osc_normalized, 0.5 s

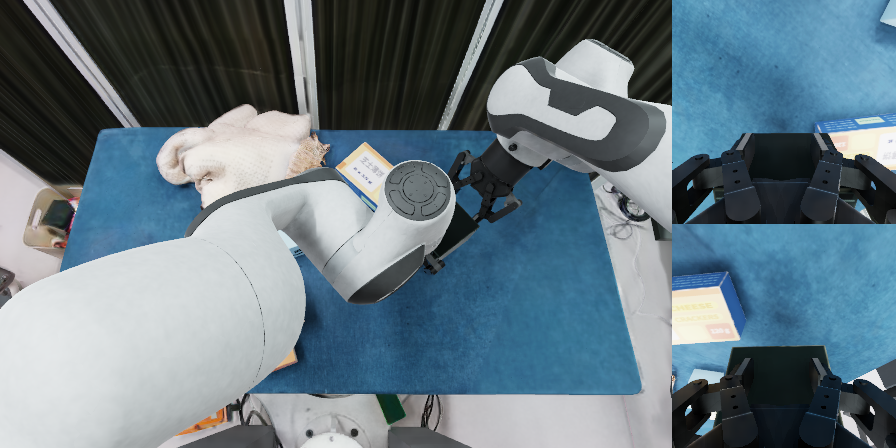R 502 -243 160, -32 39 -87, -78 -63 0, 51. L 425 -142 162, 13 -14 -98, 78 63 2, 51. Camera 188 -13 874, 37 0 -93, 1 -100 0

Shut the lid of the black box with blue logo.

[-0.113, 0.319, 0.126, 0.006, -0.001, 0.053, -0.19, -0.129, 0.309, 0.126, 0.002, 0.003, 0.046, -0.21]
